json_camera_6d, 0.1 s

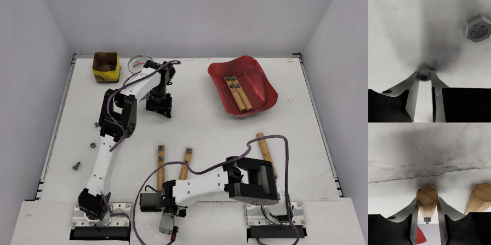R -14 243 961, 6 23 97, -98 -18 10, 27. L -70 -38 1121, -5 57 82, 7 -82 57, 19. Camera 978, 0 -49 -87
{"right": {"position": [-0.014, 0.243, 0.961], "rotation": [-0.202, 0.957, -0.210, -0.978, -0.184, 0.100], "gripper": 0.027}, "left": {"position": [-0.070, -0.038, 1.121], "rotation": [-0.996, -0.086, -0.005, 0.067, -0.820, 0.568], "gripper": 0.019}}

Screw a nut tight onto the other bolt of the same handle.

{"right": {"position": [-0.013, 0.246, 0.962], "rotation": [-0.202, 0.951, -0.233, -0.977, -0.182, 0.107], "gripper": 0.000}, "left": {"position": [-0.046, -0.026, 1.070], "rotation": [-0.990, -0.122, 0.066, 0.139, -0.857, 0.496], "gripper": 0.000}}
